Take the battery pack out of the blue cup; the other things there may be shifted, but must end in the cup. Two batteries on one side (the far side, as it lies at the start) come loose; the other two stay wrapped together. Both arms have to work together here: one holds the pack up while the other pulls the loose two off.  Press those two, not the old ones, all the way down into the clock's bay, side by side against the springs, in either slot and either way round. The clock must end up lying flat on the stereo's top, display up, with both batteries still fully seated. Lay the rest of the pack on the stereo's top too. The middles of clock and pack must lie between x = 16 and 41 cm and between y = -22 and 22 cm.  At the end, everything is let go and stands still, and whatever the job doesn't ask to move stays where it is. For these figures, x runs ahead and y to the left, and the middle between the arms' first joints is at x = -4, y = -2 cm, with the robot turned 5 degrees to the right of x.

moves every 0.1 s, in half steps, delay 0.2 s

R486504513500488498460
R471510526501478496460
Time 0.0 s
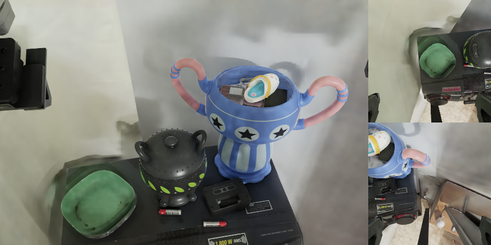C548 R567576337499588548600500503090 L444578329499589545600498506090

R439524551498454492477
R415534574500436488500
R394546591497422486500
R383546599497414486500
R379540600500410488500
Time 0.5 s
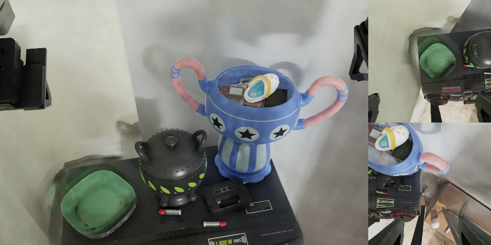C548 R558582344492590542596496526050 L444578329499589545600498506090

R377536598500408490500
R382544591500404490500
R384554583498400490500
R410566561494404491500
R431572541492412491500
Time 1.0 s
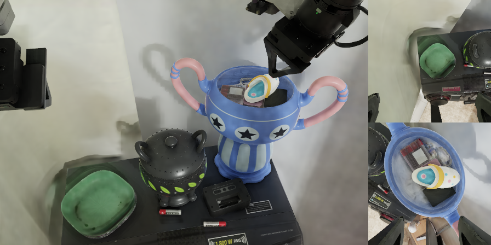C548 R535594364480594528567492574050 L444578329499589545600498506090

R457558519493434495500
R471542508493454497500
R479518498496470501500
R483504495496482503500
R486500491497488505500
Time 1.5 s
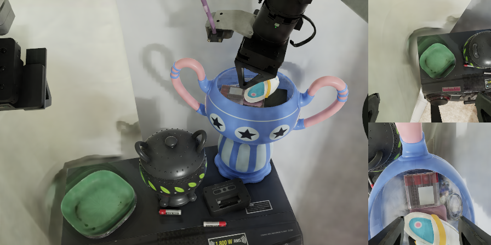C548 R525607373476596514530493595050 L444578329499589545600498506090

R486500491495492505500
R486502491495494505500
R486502493495496503500
R489502494495496503500
R493502495
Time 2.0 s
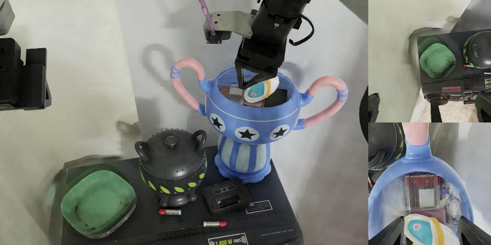C548 R524607373475596513525493596050 L444578329499589545600499506090

R497502495
hold
hold
hold
hold
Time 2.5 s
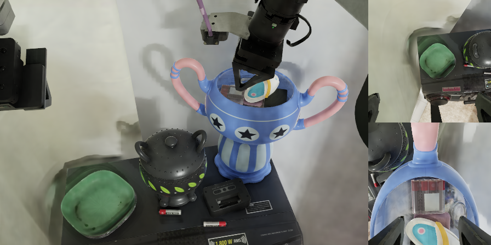C548 R523608372474596511524496597050 L444578329499589545600498506090

R499512504
R497526505498500500500
R493536506496500499500
R493546504492500500500
R491548504492500500500
R492546502492500500500
R492540502494500499500
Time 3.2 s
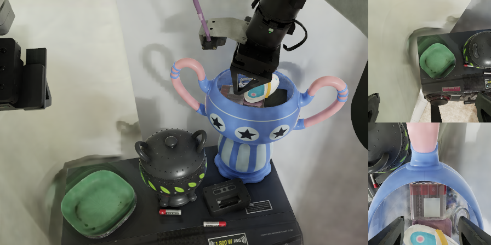C548 R522611372474596509523498597050 L444578329499589545600498506090

R492536500
R494526499
R496520499
R498510502
R498510502
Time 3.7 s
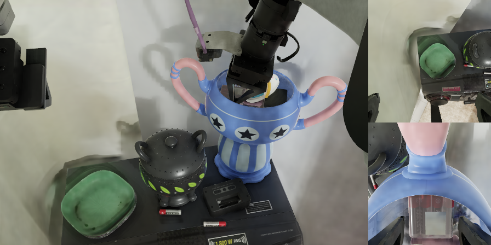C548 R521617372474597505523501597050 L444578329499589545600498506090

R500510500
R500510500
R500510500
R498508500
R498504502
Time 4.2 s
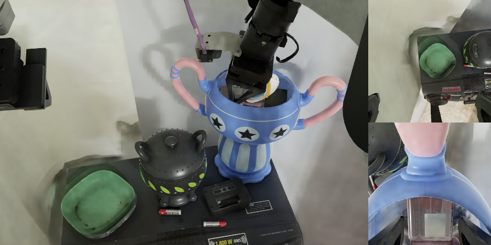C548 R521617372474596505523501597050 L444578329499589545600498506090

hold
hold
hold
hold
hold
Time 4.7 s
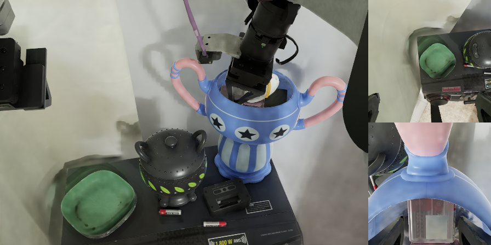C548 R521618372474597505523501597050 L444578329499589545600498506090

R500500502500500498485
R500500502500498498485
R500500500500498498492
R502498500500500498494
R504496497500500498494
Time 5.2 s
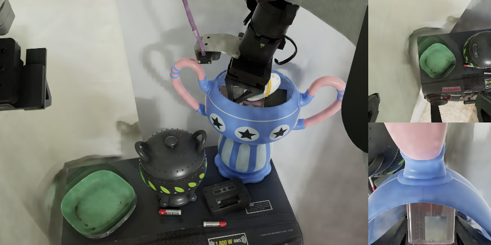C548 R521618372474596505523501597041 L444578329499589545600498506090

R504496497500500498494
R502496498500500498504 L500500502
R504496497 L500498502502498498500
R504498497 L510500510505494487488
R503498495 L520502520511488475488
R502486491498500498500 L540508535519476453494
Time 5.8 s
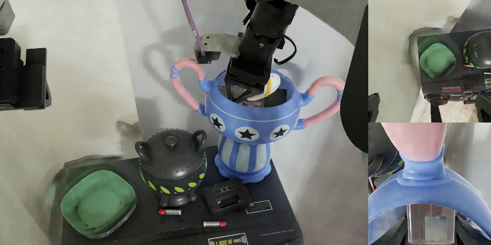C548 R520618373474597505523501597041 L444578329499589545600498506087

R503474483 L556512544524468436500
R507454484497502505500 L573510546528460417500
R509440486496506509500 L584502550532458404500
R502406491502518528500 L590500543526460397500
R491384496506528548500 L593496538521464392500
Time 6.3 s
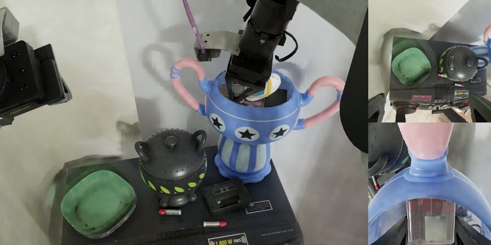C548 R521615372475597504523502597041 L452585334517584552592467523078

R469394469510544571500 L595492524512472389500
R444396446520554590500 L596490511506478387500
R422416406520560600500 L598490490498488388500
R405426403523560603500 L597488474489496388500
R403438414528562607500 L590490459483506395500
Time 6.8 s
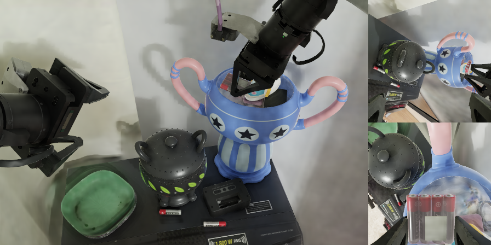C548 R520606362452587511544513589041 L467594336549561563546421541078

R406440421528564609500 L584490450480512402500
R417432435530564606500 L572490451481514418500
R426424435532564606500 L561490451484516432500
R441440439527548584500 L544486465490514453500
R454454446521534563500 L533492471493512467500
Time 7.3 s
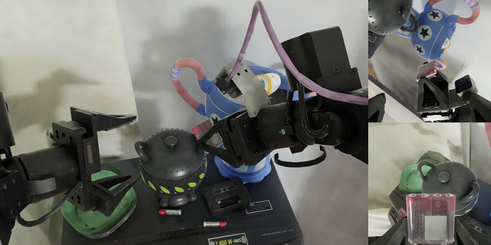C548 R505609336427557537563535570041 L482600327575533557494417555078

R478446484519526545500 L521488483500510480500
R495438517519522533500 L514486489502508489500
R504438528519516525500 L511484492505506493500
R506448519518512519500 L509484494505506497500
R505458513515508515500 L509486494505506497500
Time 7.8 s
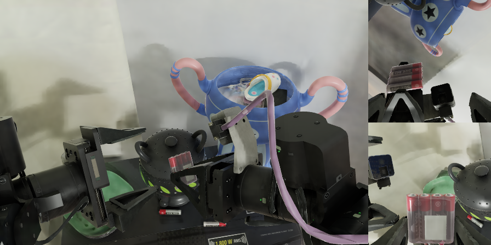C548 R497610325422537550562548562041 L486601323581524554482423561078

R504462509515506513500 L509490492505506497500
R504466507515504511500 L507490494504506497500
R501474506512502508500 L503494495
R501484506507500505500
R501492504
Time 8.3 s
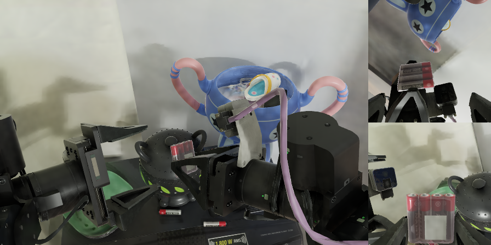C548 R497606326421530554561548563041 L487599323582521552482422559078

hold
hold
R500504498
R500504498
R500504498
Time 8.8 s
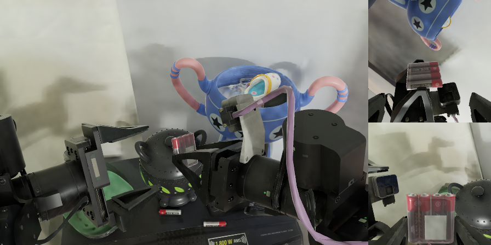C548 R498604328422527556561548563041 L487599322583520551483421559078

R500504498
hold
hold
hold
hold
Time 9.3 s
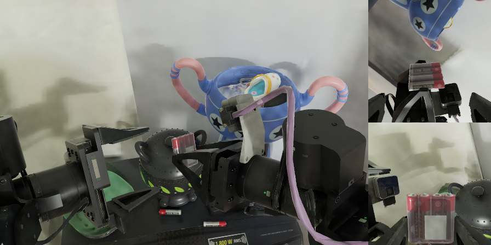C548 R498604327421527555561548563041 L487600322583521551483422560078

L500496502
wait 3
L514498509500500500500
L528496519500504498500
L539502521497508496500
L535508521495506497500
L530510518494506499500
L527510515494506499500
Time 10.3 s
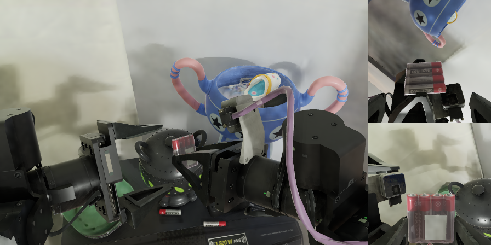C548 R498604327421528555561548563041 L492600323586521546485423562078

L517506511
L508500509
L502496508
L501496506
L499498506
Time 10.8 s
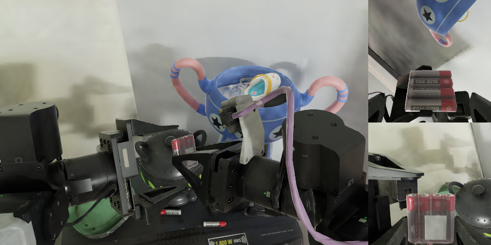C548 R498604327421528555561548563041 L496602325588522541488426566078

L499498506
L501498504
hold
hold
hold
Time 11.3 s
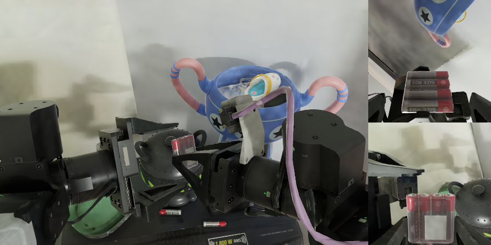C548 R498604327421528555561548563041 L496602325588522542487426566078

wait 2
L496504499502502502500
L492506500502504502500
L492506500
L495504497
L499502494
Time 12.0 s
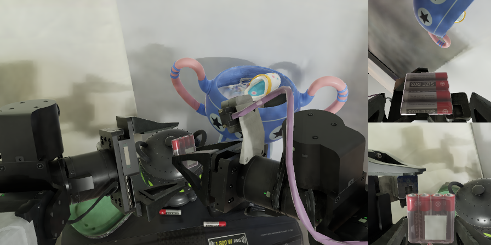C548 R498604327421528555561548563041 L496602326588522542488425565078

L499502494
L499502494
L499502494
L499502494
hold
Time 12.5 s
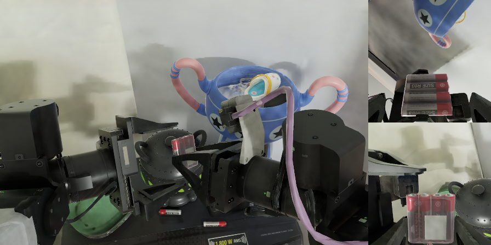C548 R498604327421528555561548563041 L496602326588522542489425565078

hold
hold
hold
hold
hold
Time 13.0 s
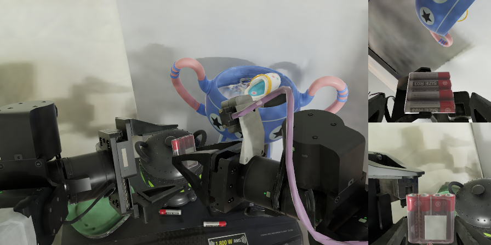C548 R498604327421528555561548563041 L496602325589522541489425565078

L500498502500500500460
L500500502500500500460
L500500502500500500473
L500500500500500500490
L500500500500500500490
L500500500500500500490
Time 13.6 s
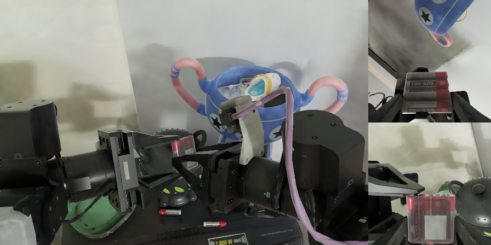C548 R498605327421528555561548563041 L496602325589522541489425565044

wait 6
R498496500500500500514
R498496500500500500512
R498498500500500500508
hold
hold
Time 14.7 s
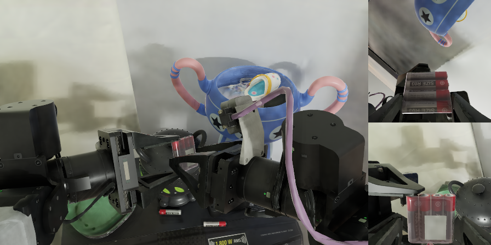C548 R498605327421528555561548563053 L496602325589522541489425565044

hold
R500500500
R500502498
R514500487500498498500
R529496474499496496500
R534484469525484493511
R532480465546470487511
R517500472578452472506
R503504477605438464500
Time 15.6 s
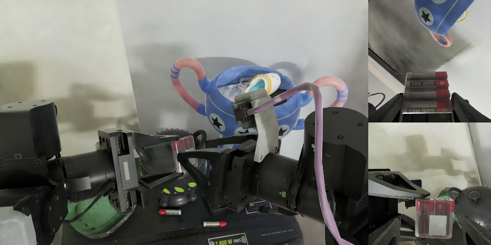C548 R502599326421522556560542568060 L496602325589522541489425565044

R496510482619430462500
R494514483623424461500
R498514480623424463500
R500506480621424465500
R499492486614430471500
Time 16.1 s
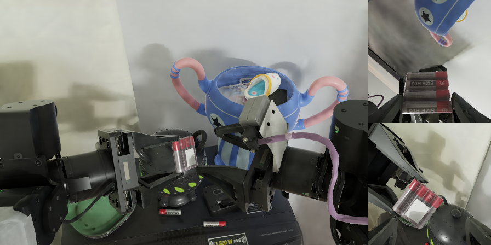C548 R506603328410516540538487592063 L496602325589522541489425565044

R502498487601438473500
R502508487569456480500
R502512487542470485500
R501516484517480493500
R501514484503486495500
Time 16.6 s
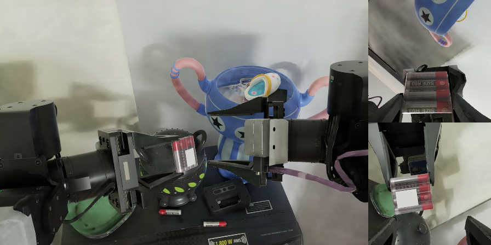C548 R506600332403515518501428569063 L496602325589522541489425565044

R502516481494490499500
R502514481490492500500
R501512484488494500500
R501512484486494501500
R502508487488496502500
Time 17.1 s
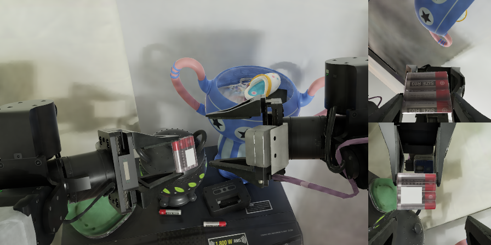C548 R506601331402517514495421561063 L496602325589522541489425565044

R500506492492498502500
R501502496
R499504496
hold
hold
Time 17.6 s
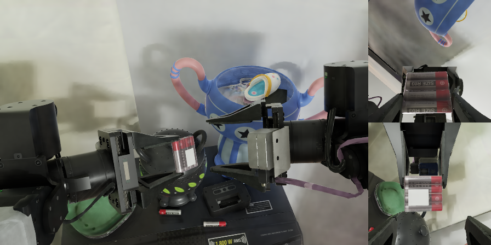C548 R507601330402517511494424564063 L496602325589522541489425565044

hold
R486506501500498502500
R470508502502494502500
R464512501500492502500
R461512500500492500500
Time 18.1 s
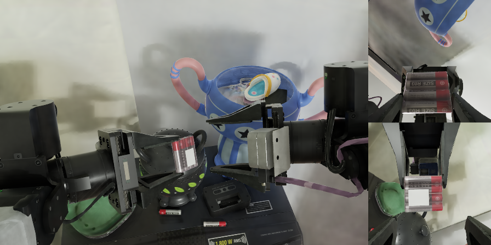C548 R506602330402516511495425566063 L496602325589522541489425565044

R468508504502496500500
R473508506502496500500
R481504508
R489500508
R494494509506504499500
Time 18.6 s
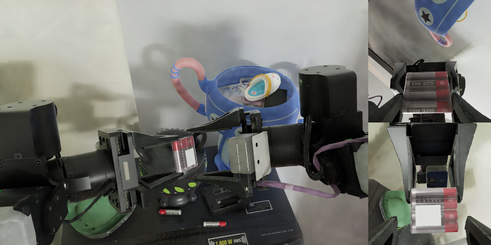C548 R500605328401516503490427568063 L496602325589522541489425565044

R496494509506504499500
R496494509506504499500
R496494509506502499500
R495494507506502499500
R497494507
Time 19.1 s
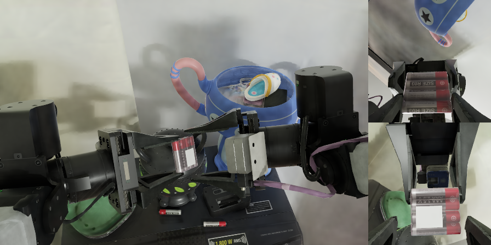C548 R499605329401516503490427568063 L496602325589522541489425565044

R499494506
R499494504
R500496502
hold
hold
